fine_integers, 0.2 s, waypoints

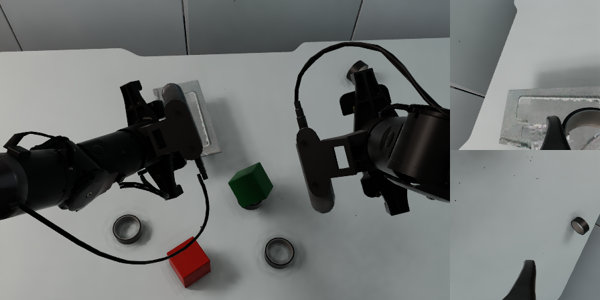R 316 -195 226, 62 -13 -77, 78 21 59, 74. L 396 47 164, 67 -48 -57, -73 -30 -61, 46. Camera 8 7 667, 57 -4 -82, -7 -100 0
31564,-19527,22580,16132,19155,4159,7365,39637,4663,16438,-20165,17943,-14086,4618

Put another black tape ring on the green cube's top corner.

31540,-19895,22769,16315,19103,3992,7430,37911,-262,16241,-22944,16187,-17100,3512
